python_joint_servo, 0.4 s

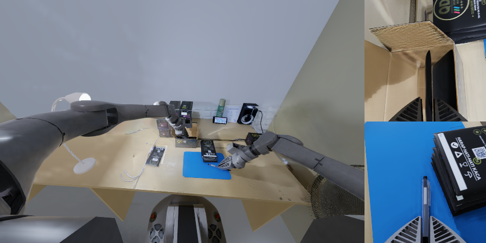R joints -70 -65 -15 -109 14 -32 59, 297 -231 25, 18 50 -85, 95 -32 1, 8. L joints -8 28 96 -77 -25 30 -37, 523 -18 88, 32 -38 -87, -93 5 -37, 14. Base. Camera -114 24 644, 84 0 -54, 0 -100 0
right.servo_j([-1.224, -1.135, -0.268, -1.909, 0.241, -0.550, 1.027])
right.gripper.move(0.008)
left.servo_j([-0.133, 0.488, 1.679, -1.336, -0.434, 0.516, -0.642])
left.gripper.move(0.014)
base.move(0.000, 0.000, 0.000)

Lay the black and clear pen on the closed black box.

right.servo_j([-1.284, -1.232, -0.077, -2.022, 0.360, -0.683, 1.055])
right.gripper.move(0.000)
left.servo_j([-0.235, 0.586, 1.643, -1.555, -0.492, 0.672, -0.676])
left.gripper.move(0.016)
